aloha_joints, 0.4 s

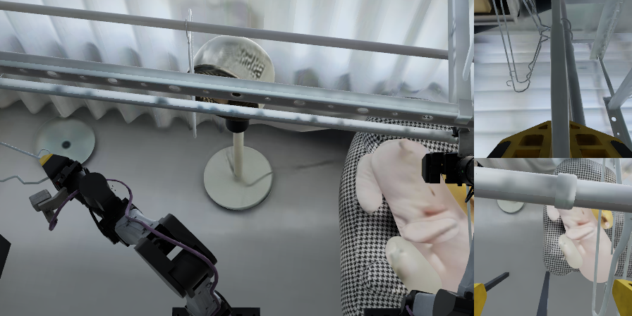R joints -13 77 97 -83 -6 -12, 274 -277 318, 48 0 -88, 1 -100 1, 94. L joints 48 97 47 52 -7 -90, 315 610 248, 57 82 2, -2 -2 100, 6. Camera -248 179 1445, 43 0 -90, 1 -100 0
[0.836, 1.694, 0.819, 0.899, -0.127, -1.573, 0.06, -0.227, 1.336, 1.696, -1.444, -0.100, -0.213, 1.00]

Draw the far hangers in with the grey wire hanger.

[0.840, 1.783, 0.905, 0.889, -0.142, -1.578, 0.00, -0.227, 1.336, 1.696, -1.444, -0.100, -0.213, 1.00]
